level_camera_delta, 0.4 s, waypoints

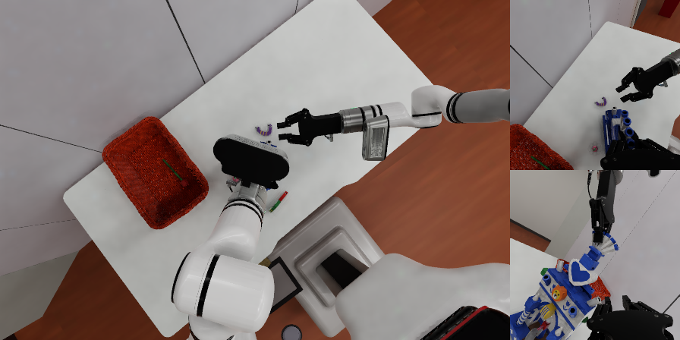R 67 603 152, -98 15 -11, -18 -61 77, 23. L 12 534 61, 15 87 47, 95 1 -32, 12. Camera 825, 0 100 9, 100 0 0

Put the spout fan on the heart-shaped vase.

R501500500500500500501 L500512500501499501488
